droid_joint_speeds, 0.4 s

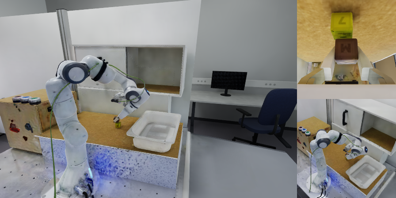R joints -31 -8 -4 -136 31 92 82, 349 -80 65, -11 72 -69, -99 -14 1, 36. Camera -616 -633 561, 92 28 -29, 29 -96 0

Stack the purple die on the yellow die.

[0.01, 0.01, 0.00, 0.01, 0.00, -0.01, 0.00, 1.00]
